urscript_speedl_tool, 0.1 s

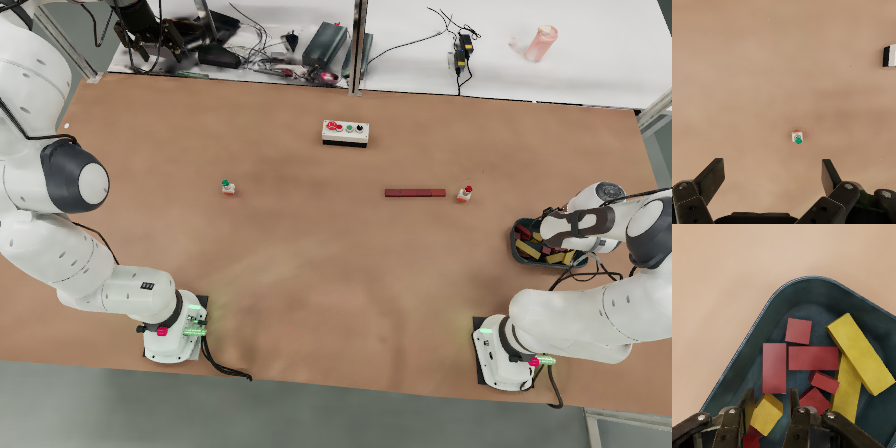R 757 1120 442, 15 99 6, 44 -1 -90, 36. L -445 695 761, 8 100 -1, 99 -8 -11, 88. Camera 1178, 1 92 39, 100 -2 0

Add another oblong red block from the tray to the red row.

speedl(in_tool([-0.001, -0.003, 0.026, 0.00, 0.00, 0.00]), a=5) # right
rq_move(149) # right
speedl(in_tool([0.000, 0.000, 0.000, 0.00, 0.00, 0.00]), a=5) # left
rq_move(0) # left
